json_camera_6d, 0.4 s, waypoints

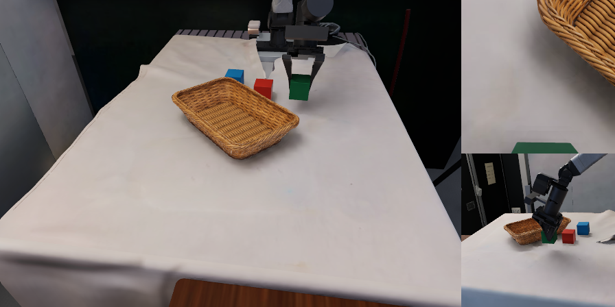R 183 -177 843, -8 98 19, -98 -11 19, 44. Camera 453, -3 -79 -62
{"arm": {"position": [0.183, -0.177, 0.843], "rotation": [-0.206, 0.166, -0.964, -0.975, -0.115, 0.188], "gripper": 0.044}}

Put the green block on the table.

{"arm": {"position": [0.183, -0.164, 0.850], "rotation": [-0.203, 0.163, -0.966, -0.976, -0.116, 0.185], "gripper": 0.029}}
